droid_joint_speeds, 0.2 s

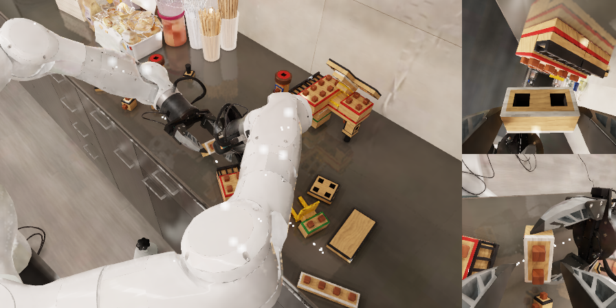R joints 13 -60 -25 -69 11 -51 38, 503 -11 128, -4 64 -77, 16 76 63, 45. L joints -1 -59 45 -60 66 15 66, 501 13 101, 1 -98 -18, 94 7 -32, 63. Camera 133 -458 807, 42 46 -78, 74 -67 0

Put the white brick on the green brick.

[-0.20, 0.00, 0.27, 0.02, -0.10, 0.06, 0.13, 0.42, 0.00, 0.00, 0.00, 0.00, 0.00, 0.00, 0.00, 0.71]
